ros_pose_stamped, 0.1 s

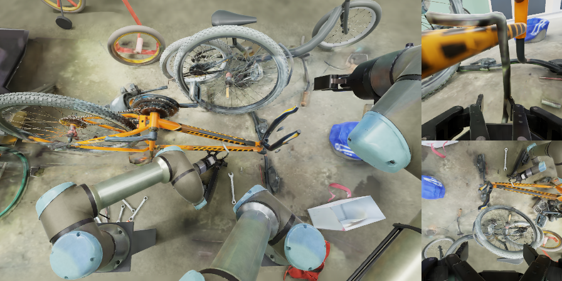R 376 -364 985, 46 2 -89, 0 100 3, 87. L 461 -154 101, 50 -77 -40, -86 -47 -19, 40. Camera 73 -46 1471, 33 -2 -94, -3 -100 1
right_pose: {position: {x: 0.3757, y: -0.3636, z: 0.9851}, orientation: {x: 0.005, y: 0.972, z: 0.012, w: 0.235}}
right_gripper: {position: 0.0870}
left_pose: {position: {x: 0.4606, y: -0.1535, z: 0.1012}, orientation: {x: 0.691, y: -0.471, z: 0.506, w: 0.210}}
left_gripper: {position: 0.0399}

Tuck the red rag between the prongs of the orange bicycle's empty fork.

right_gripper: {position: 0.0876}
left_pose: {position: {x: 0.4439, y: -0.1394, z: 0.1076}, orientation: {x: 0.691, y: -0.470, z: 0.507, w: 0.211}}
left_gripper: {position: 0.0394}
